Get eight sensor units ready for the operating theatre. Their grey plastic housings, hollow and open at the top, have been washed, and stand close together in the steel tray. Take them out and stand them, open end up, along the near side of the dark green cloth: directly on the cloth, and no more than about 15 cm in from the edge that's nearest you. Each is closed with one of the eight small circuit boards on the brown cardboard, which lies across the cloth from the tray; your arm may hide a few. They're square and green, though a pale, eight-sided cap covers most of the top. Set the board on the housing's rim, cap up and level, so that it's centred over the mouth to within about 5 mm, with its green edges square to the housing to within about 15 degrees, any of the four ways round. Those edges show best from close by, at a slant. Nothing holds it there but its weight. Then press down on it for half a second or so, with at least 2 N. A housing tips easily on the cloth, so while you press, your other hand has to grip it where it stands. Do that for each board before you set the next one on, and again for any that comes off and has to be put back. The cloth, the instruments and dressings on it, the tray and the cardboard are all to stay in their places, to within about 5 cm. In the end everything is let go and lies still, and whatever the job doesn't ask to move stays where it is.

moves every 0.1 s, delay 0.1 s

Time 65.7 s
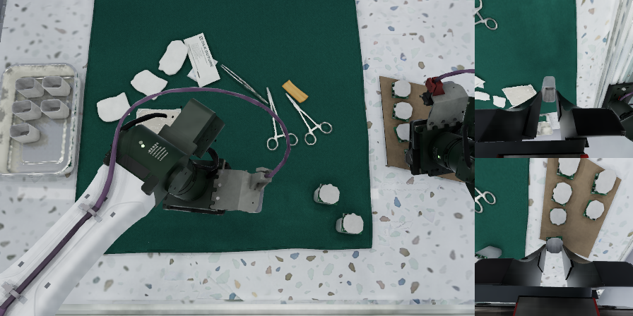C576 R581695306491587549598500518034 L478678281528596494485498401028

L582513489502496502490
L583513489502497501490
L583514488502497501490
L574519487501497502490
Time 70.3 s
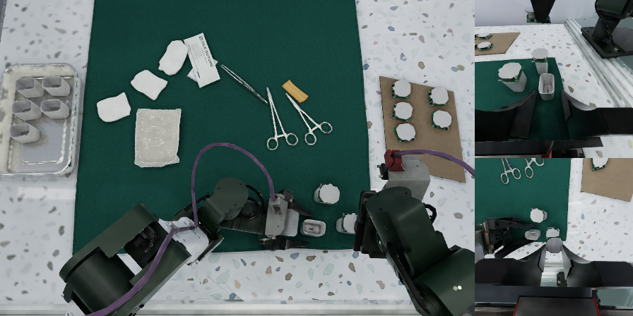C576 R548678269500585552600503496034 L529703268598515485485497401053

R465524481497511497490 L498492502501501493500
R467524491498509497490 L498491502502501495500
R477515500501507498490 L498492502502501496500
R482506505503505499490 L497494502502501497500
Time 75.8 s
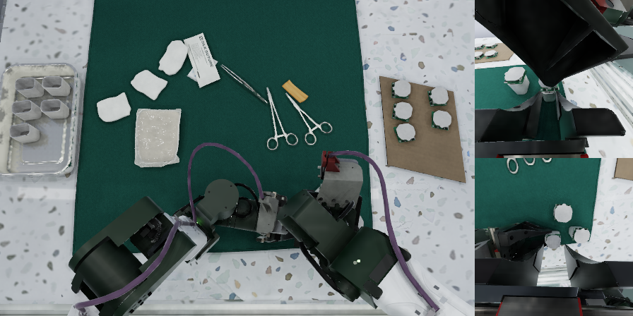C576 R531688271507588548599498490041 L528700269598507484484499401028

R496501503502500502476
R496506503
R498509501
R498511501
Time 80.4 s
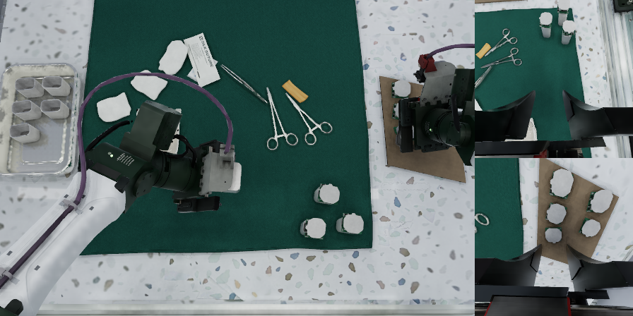C576 R582700316494590544599500514054 L483683287576565495494500400058

R497490515505498501500 L415491519502498515500
R497490514505498502500 L416493518501498515495
R497491514505498502500 L415497517498498515495
R497492512504499501500 L415502512494497515494
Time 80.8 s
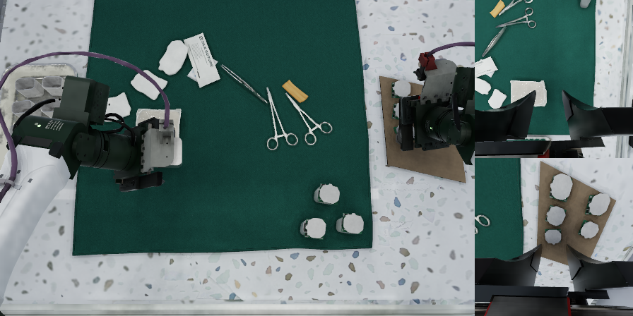C576 R581699318493589546599500515054 L457681297567574505503504400054

R498496507 L416503509492497514500
R499499503 L417501509492498514495
L418499510493498514500
R499501499 L418498512493497513495
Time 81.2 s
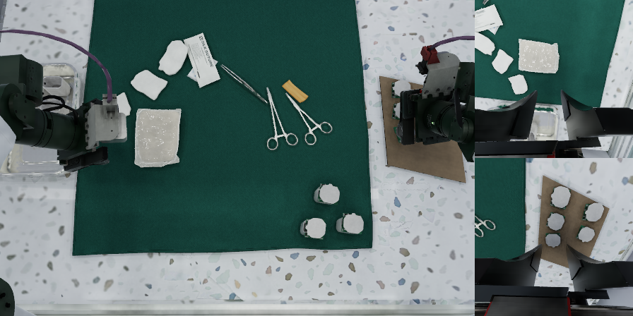C576 R581697320493587548599500516054 L430682306557582509512503401049

L419499512493497513500
L421504512493497512500
L424509511493498511500
L436517506493500508500
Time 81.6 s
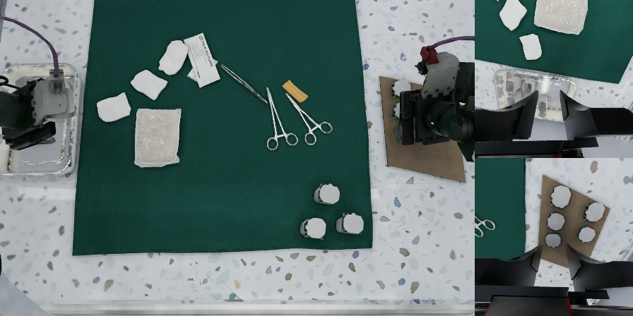C576 R581697320493587548599500516054 L403683316545588513520504402045

L446521503493501505500
L463518497493502502500
L475513495494502501500
L489504492495503500500
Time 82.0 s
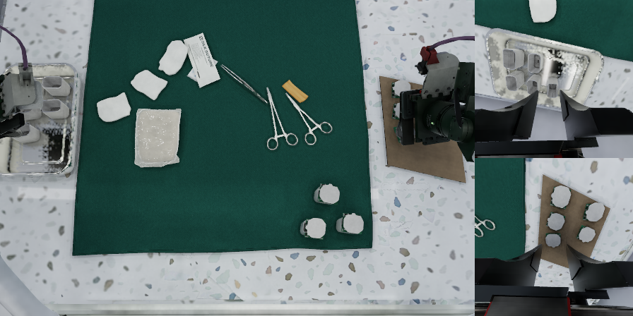C576 R581697320493587548599500516054 L385691320540591512523503403045

L498498490496503500500
L502495490496503500500
L502494490496502499500
L502495490496502499500
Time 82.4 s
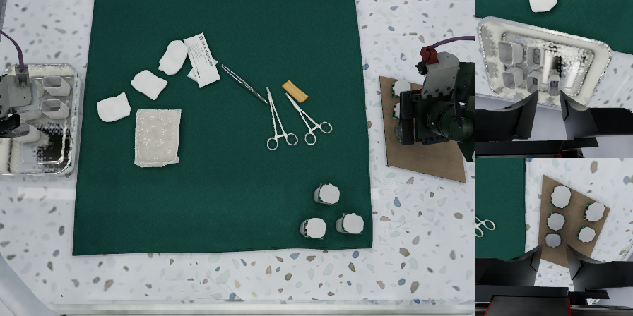C576 R581697320493587548599500516054 L383693321539591512522503402045

L503494490496502499500
L502496491496501499500
L502497493497501500500
L501499495
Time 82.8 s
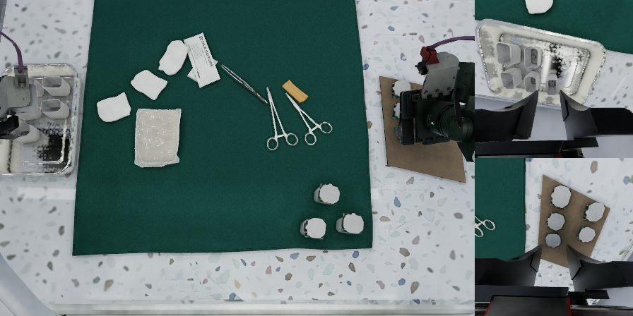C576 R581697320493587548599500516054 L383692319540591509521501402045

L500500498
hold
hold
hold
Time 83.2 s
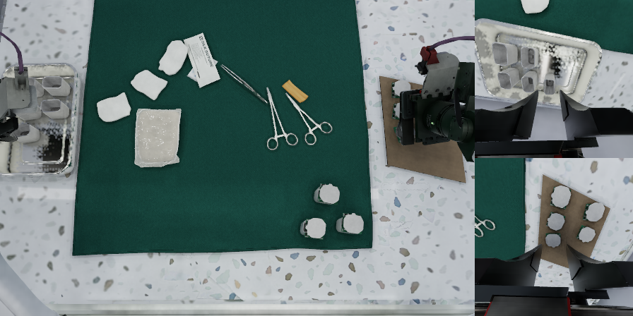C576 R581697320493587548599500516054 L383691318540591507520499402045

hold
R499507501501499500500 L500509500500502500495
R498514503 L501518500501504500495
R498521501 L501525500500503500500
R499528497499499501500 L501530499
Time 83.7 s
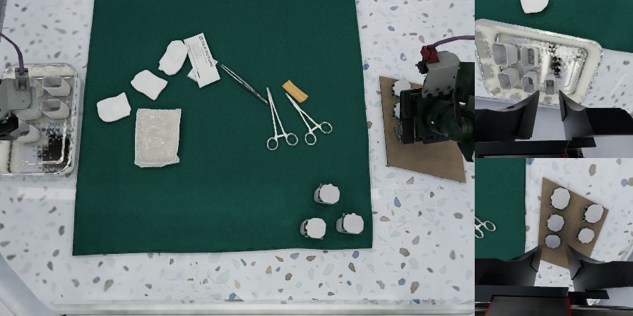C576 R581697321493586550599499516054 L383693318540591507519499402041

R499527495 L500522501
R498521496 L500516502
R498513498 L500511501
R498510498 L501509500
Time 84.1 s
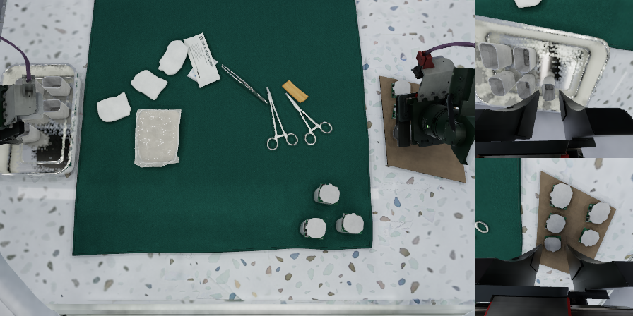C576 R581702321493587549599499516054 L383697318540591507518500402041

R498510497 L501510499
R497511496 L501508499
R497510496 L501505500
R498508496 L501503500
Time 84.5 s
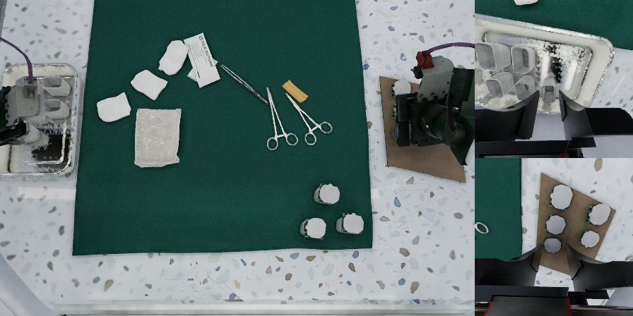C576 R581703321492587549599500516054 L383699318540591507517500402041

R499504498499500500471 L501501499500500500474
R500500500500500500471 L501500499500500500474
R500500500500500500478 L501499499500500500482
R501500500500500500492 L501499499500500500488
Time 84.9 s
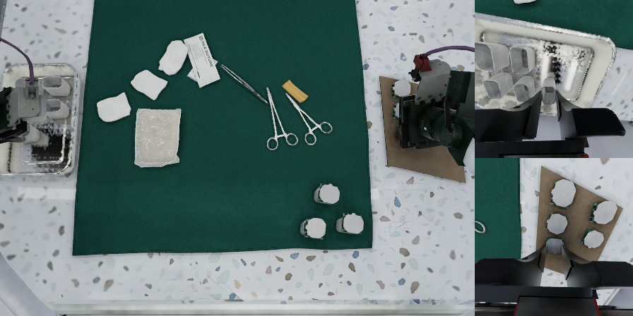C576 R581704320492587548599500516034 L383700318540591507517500402028

R500500500500500500492 L501499499500500500488
R500500500500500500492 L501499499500500500488
R500493500 L501491498
R500486500 L502484497
R500477500 L502471497502500500490
R500469500 L502458496
R500467501 L502449497503500501490
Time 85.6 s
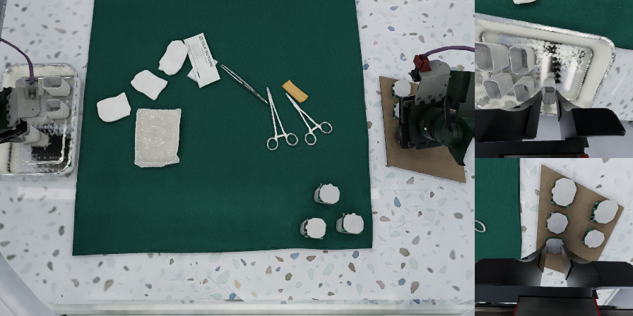C576 R581704320491588547599501516034 L384699317540591506517498402028

R501466503 L500440502506500502490
R501470505503500499490 L499445504507500502490
R501475505503500499490 L499452503507500502490
R501478506504500499490 L500462501506500502490
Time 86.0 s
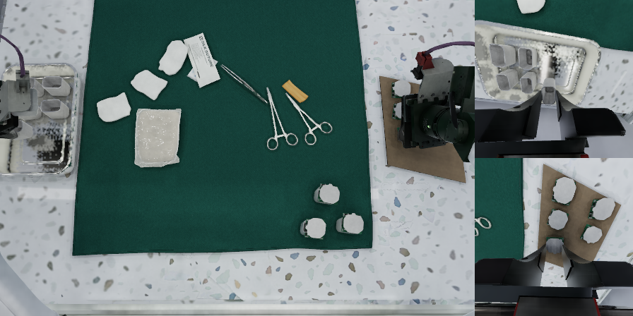C576 R581701319491589545599502516034 L383691318540591507517500402028

R502479506504500499490 L501470500505500501490
R502479506504500499490 L500472501505500501490
R501480507504500499490 L500473502505500501490
R501485506504500499490 L500473503506500502490
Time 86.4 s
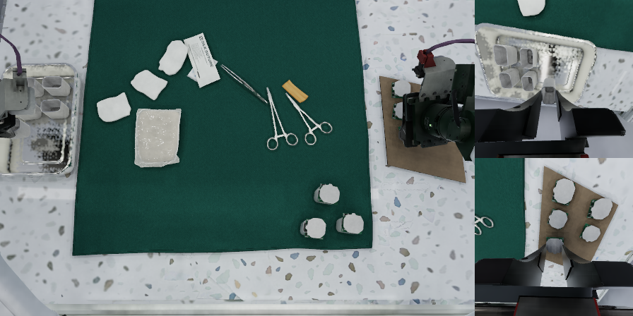C576 R581698319491588546599501516034 L384689317540591506517499401028

R501493502 L499473503506500502490
L499475504506500502490
R501504498 L500481503504500501490
R500505498 L500491502
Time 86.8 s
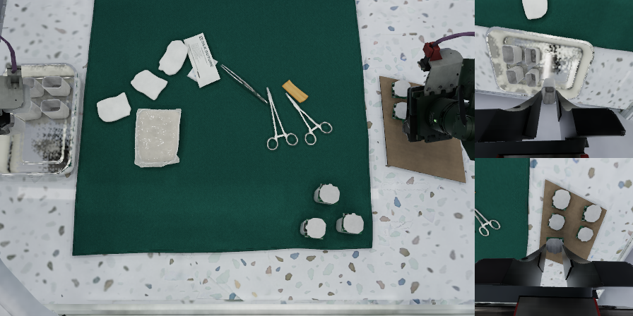C576 R581694321492587549599500516034 L383684318538592510517504402028

R500504498 L501502499
R500504498 L502506499
R500504498 L501507500
R500504498 L501507500
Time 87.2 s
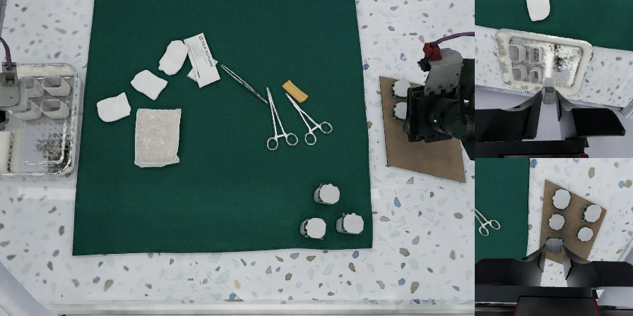C576 R581694321492587549599500516034 L383681318538592512517506402028

R500504498 L501507500
R500504499 L501507500
R500504499 L501507500
R500504498 L501506500
R500504499 L501506500
R500503499 L500506499
R500502500 L500506500
L500504499
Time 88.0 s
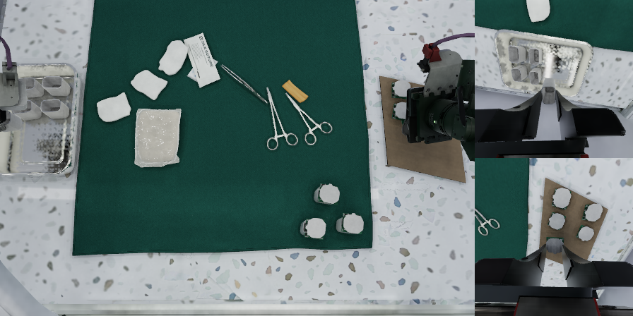C576 R581695320492587548599500516034 L383681318538592511517505402028

L500503500
hold
hold
hold
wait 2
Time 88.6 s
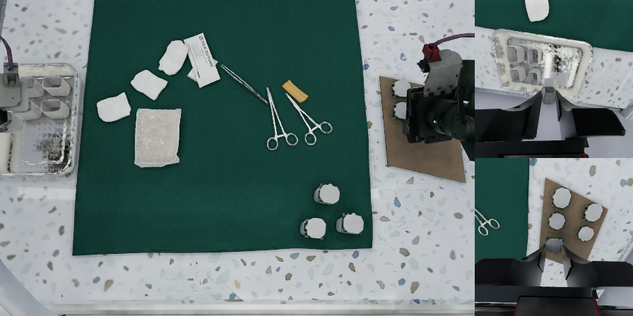C576 R581695320492587548599500516034 L384682318539592510517504402028

hold
hold
hold
hold
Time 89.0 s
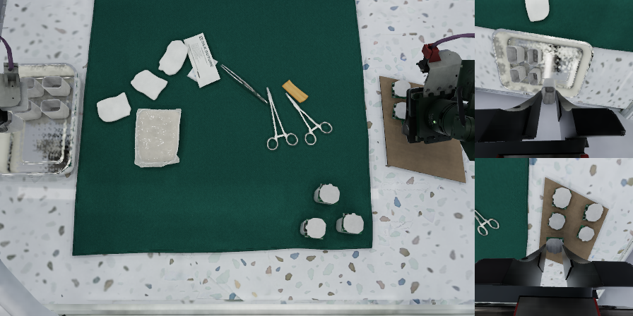C576 R581695320492587548599500516033 L383683318539592511517504402028

hold
L506494498501500501490
L512488496502500501490
L528483492503500501490
L539471492506501503490
L560463494509502503490
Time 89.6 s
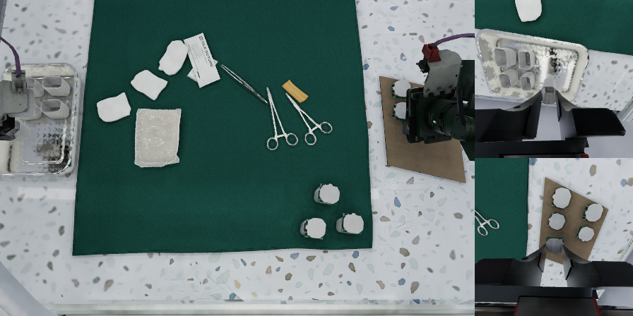C576 R581695320492587548599500516033 L387687314541591506517499401028

L573462497510503503490
L581471495508503502490
L584480492505503501490
L585487490503502500490
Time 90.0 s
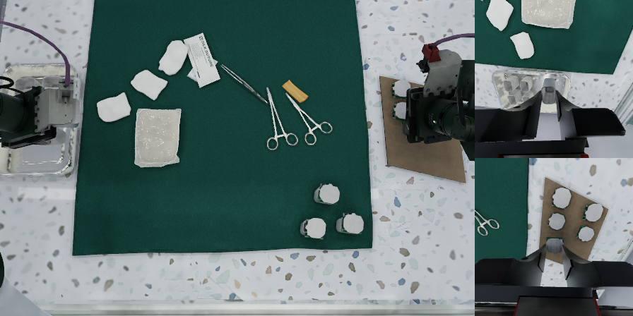C576 R581695320492587548599500516034 L410680310540592506509503400028

L585489489502501500490
L585491489502500500490
L585492489503500500490
L585494489503500500490
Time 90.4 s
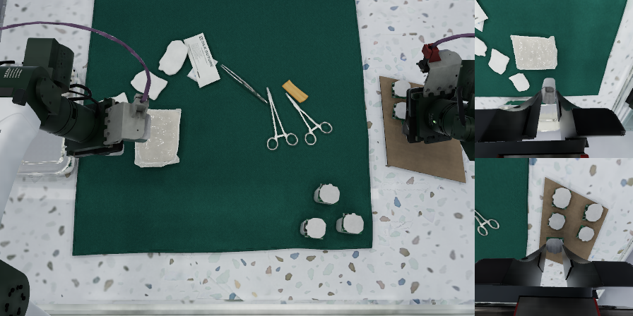C576 R581695320492587548599500516034 L438681305540592500501499400028

L584495489504500500490
L584495489504500500490
L583497489504500500490
L583500489503500501490
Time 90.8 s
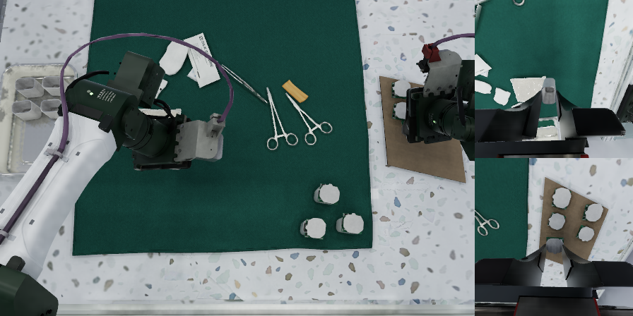C576 R581695320492587548599500516034 L466682298541591495493498400028

L584503491503500501490
L587502496504500501490
L588500496505501500490
L586500497506500499490
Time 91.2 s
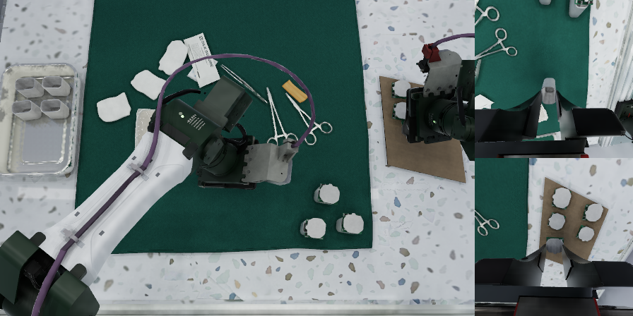C576 R581695320492587548599500516034 L493686290539591490486495401028

L582502496506500499490
L566511496506499499490
L553517498506498499490
L533521500505497499490
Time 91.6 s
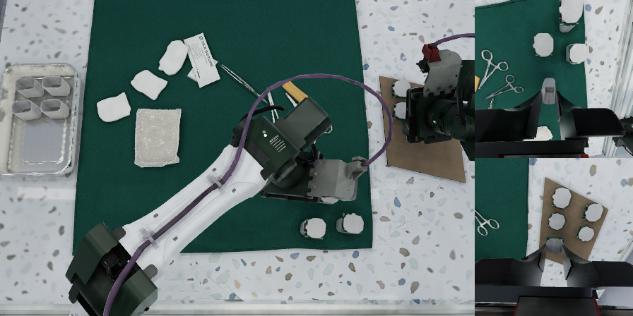C576 R581695320492587548599500516034 L517691286539591488480495402028

L525519505506496498490
L518513510507496497490
L511511510506497498490
L507508507505498499490
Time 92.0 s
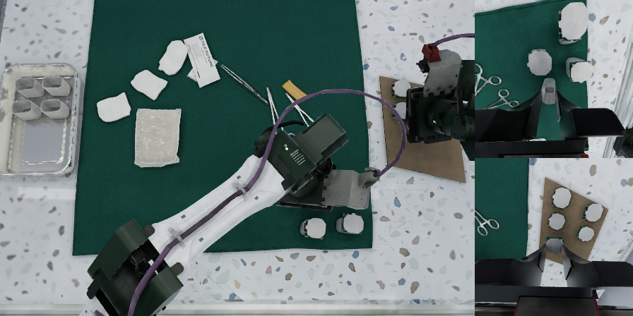C576 R581695320492587548599500516034 L522698284539592488482495402028

L506505506505498500490
L506501506505498500490
L506499506505499500490
L506499506505499500490
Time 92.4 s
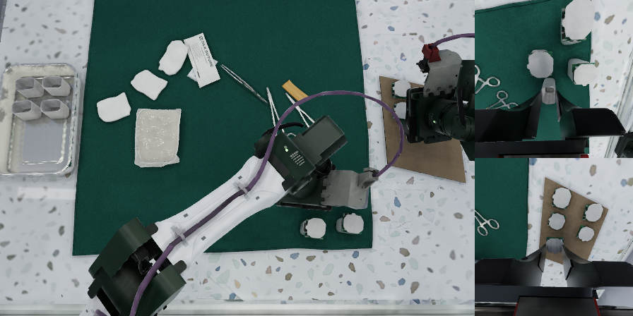C576 R581695320492587548599500516034 L523700285539592489482496402028

L506499506505499500490
L505498505504499499527
L504498505503499499527
L503498504502499499523
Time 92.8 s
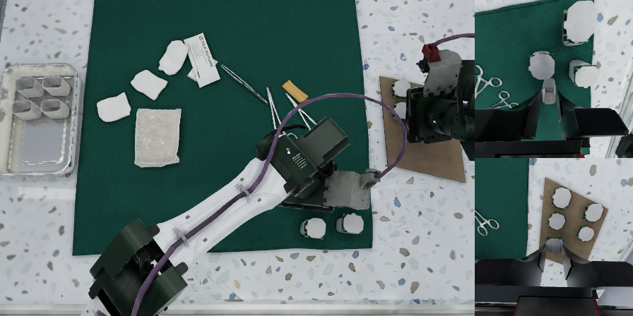C576 R581695320492587548599500516034 L524700285539592492483498402041

L501499502
hold
hold
hold
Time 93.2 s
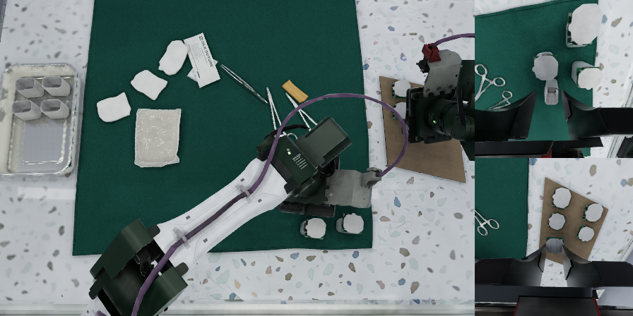C576 R581695320492587548599500516034 L524700286539592494484500401053

L503494499500501496500
L506489500500501492500
L508485499499502485500
L509478498498503479500
L511469499497504470500
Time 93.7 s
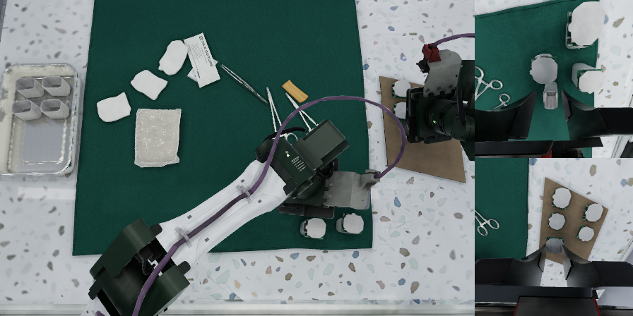C576 R581695320492587548599500516034 L524703285541591492483499401053

L514458505498504462500
L512458509498503454500
L510463509497504450500
R496490496501502500490 L508470507497504450500
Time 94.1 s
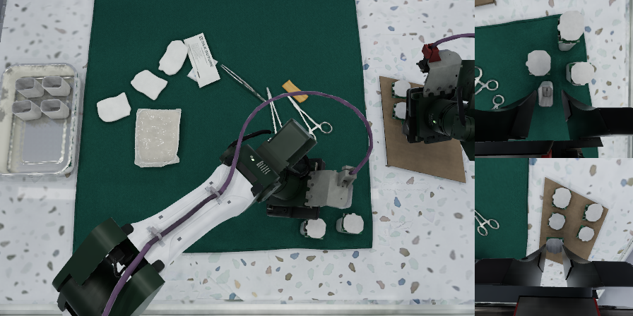C576 R581695320492587548599500516034 L523701283563576487483497401053

R492481491503504500490 L509473507497504452500
R482469480503506501490 L509471507499504455500
R472455472505509502490 L509467507501504457500
R464448462506513500490 L506471506502504462500
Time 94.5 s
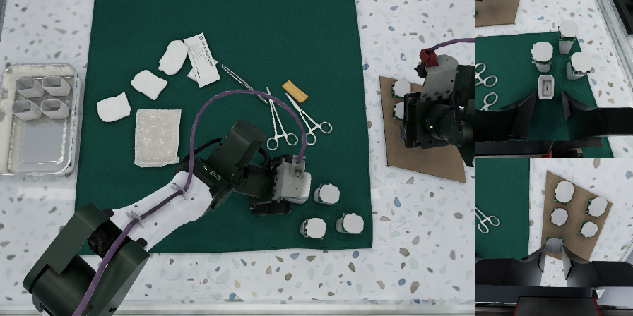C576 R578693317493587548599500515034 L521703284587548485485496401053

R460450452505517499490 L503478505502504467500
R454467442501520500490 L500487503500504473500
R452480436498522501490 L498491501499503477500
R450495435496522501490 L498490500500503481500
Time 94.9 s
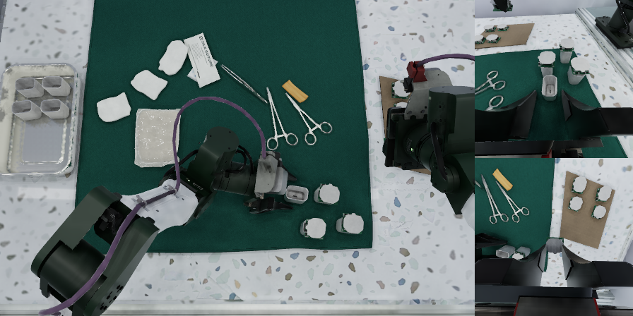C576 R563679304497584554600499507034 L521702286596523485485498401053

R449504435495523500490 L497490500501502485500
R445509445496520500490 L497490500501502489500
R442512454498519500490 L496492500501502492500
R447515473499515500490 L495495500500501495500
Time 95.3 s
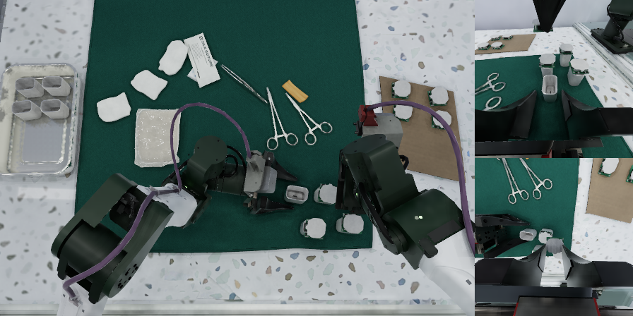C576 R542680285501586550600500498034 L522702286598510485485498401053

R452519487499513500490 L494497500500501496500
R466514500501510500490 L494497500
R474504507503508501490 L494498500
R485495509505506501490 L494499499
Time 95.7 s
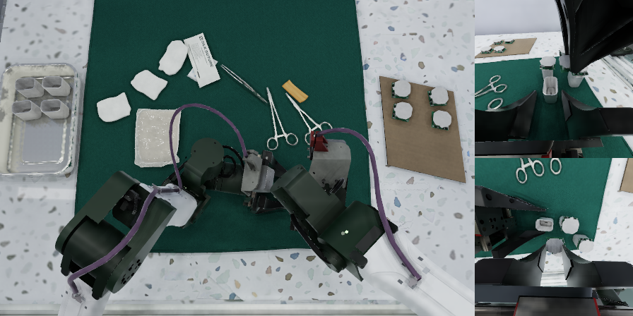C576 R527689277505589545600498493034 L522701286599507485485499401053

R490490510505505502490 L494500499
R495490509505504501490 L495501500
R497491508504504501490 L497500500
R498491507504503500490
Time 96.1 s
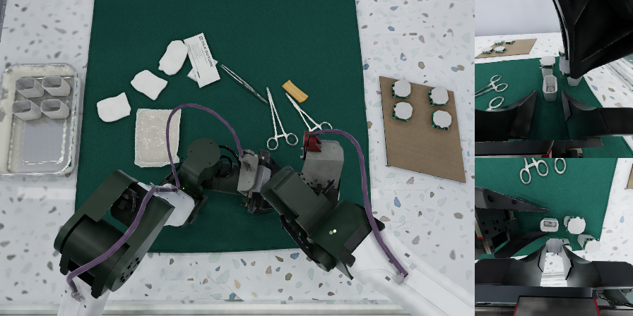C576 R524689278506589545600499490034 L520700286599506484484499401053

R497491507504503500490
R498492506504502500490
R500496503
R502499500
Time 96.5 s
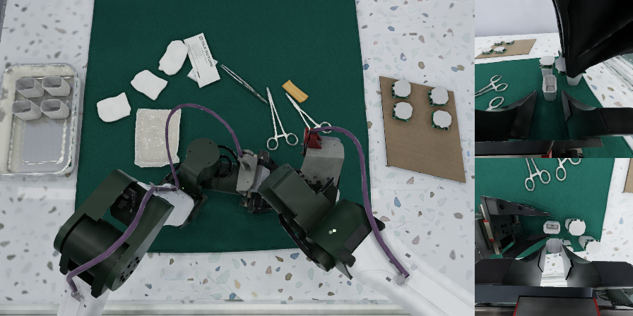C576 R523687280506587548599500488034 L520700286599506484484499401053

hold
hold
hold
hold
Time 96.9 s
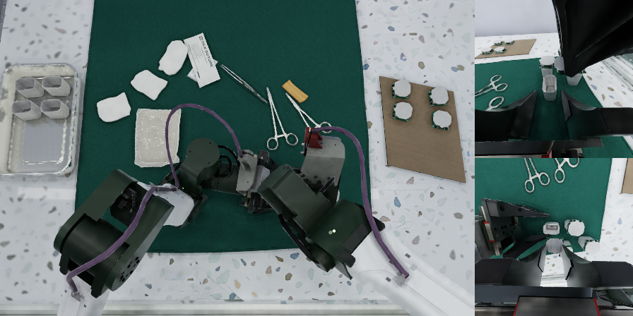C576 R524687280507587549599500487034 L520700286599506484484499401053

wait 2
R498503506 L500501500500500501462
R496505514 L501501500500500501462
R494510522 L501501500500500501472
R494514528500500501490 L501500500500500501488
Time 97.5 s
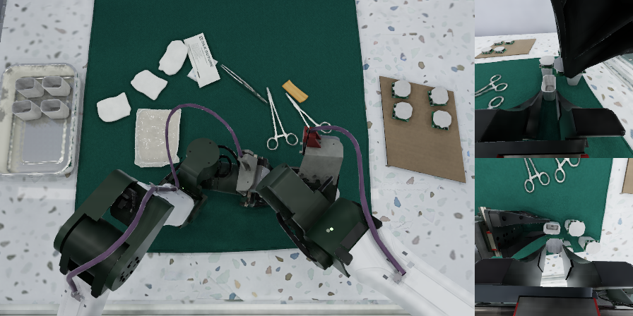C576 R523688281507587548599499488034 L520701286599506484484499401027

R497516523 L501500500500500500488
R498515516 L500500500500500500488
R497509509501499503490
R497506505
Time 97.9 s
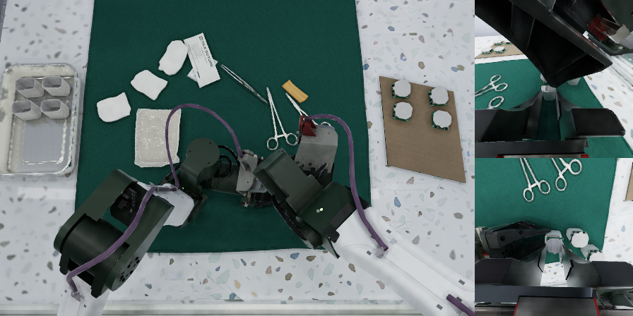C576 R523691286509587549599498486034 L520701286599506484484499401027

R500507502
R501508501
R501508501
R501508500
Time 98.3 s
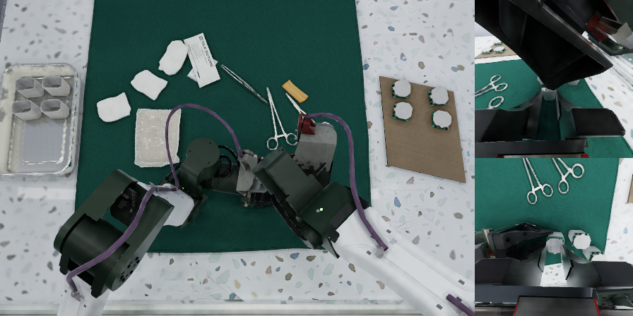C576 R522691287508586550599499486034 L520701286599506484484499401027

R502507499
R502505498
R501503498
hold
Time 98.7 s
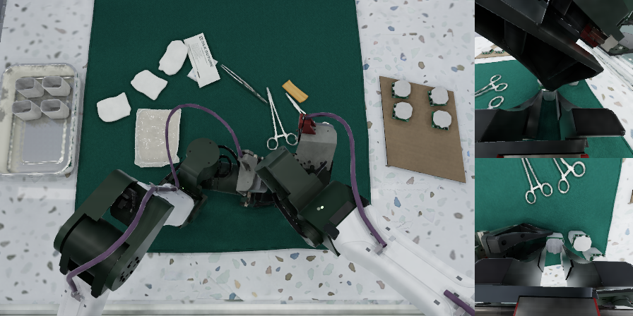C576 R522693287507587549599500487034 L520701286599506484484499401027

hold
hold
hold
R500500500500500499514
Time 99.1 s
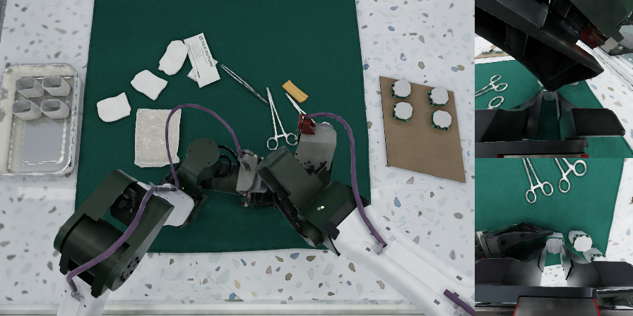C576 R522693287506587549599500487034 L520701286599506484484499401027

R500500500500500499513
R500500500500500500511
hold
hold
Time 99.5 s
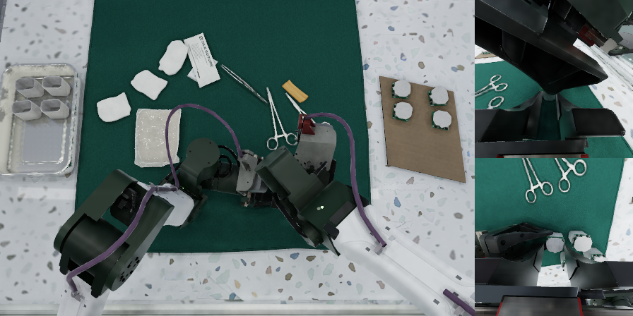C576 R522693287506587548599500487046 L520701286599506484484499401027

hold
R500489500
R500478500
R501473501
R500468504
R500473504
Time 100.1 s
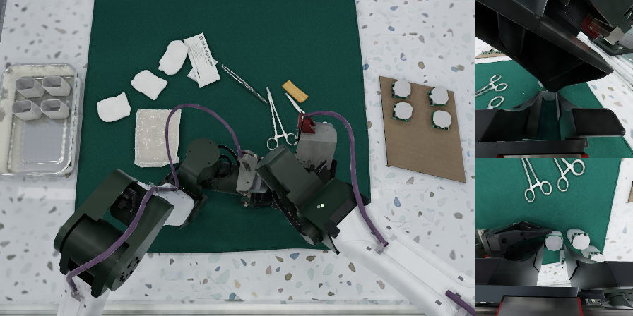C576 R522691287508588547599498487046 L520701286599506484484499401027

R502479502
R501483502
R499485503
R498488504503500502467
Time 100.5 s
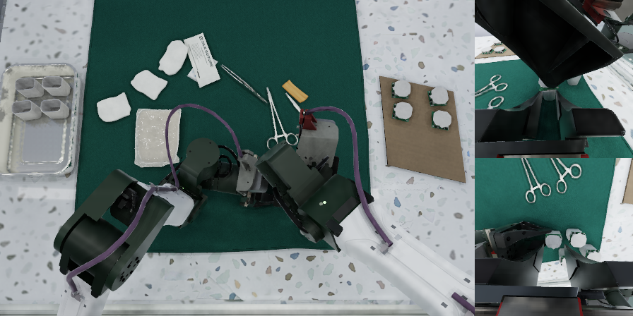C576 R523689287508588546599497487046 L520701286599506484484499401027

R497491505503500503467
R497496505503500503476
R497500505503500503500
R498504504503500502500
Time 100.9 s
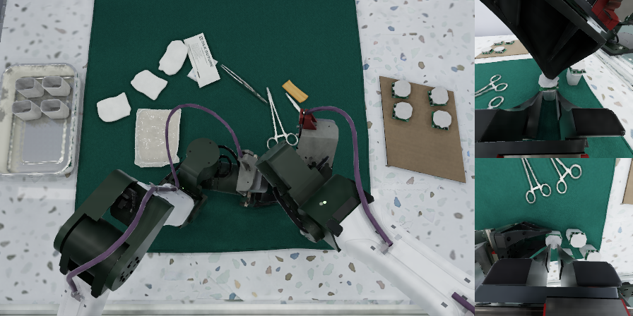C576 R523689288508588547599498487013 L520701286599506484484499401027

R499507502
R499507502
R499506502
R499506502
